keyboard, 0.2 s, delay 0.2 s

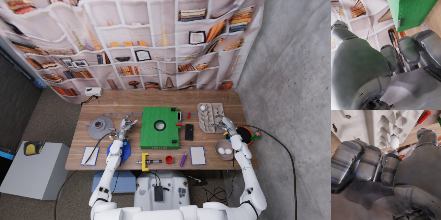R 396 1173 565, -55 77 33, -50 2 -87, 53, tips -55 -132 233, -52 -195 233, -19 -138 132, 1 -142 128, 18 -151 119. L -214 1158 585, 92 -2 38, -33 46 82, 94, tips -91 113 220, -95 225 217, -42 139 132, -21 145 131, -2 149 119. Camera 1304, 1 87 49, 100 -1 0

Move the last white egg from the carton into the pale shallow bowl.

R> a12 f7 w46 k2 e5 z6
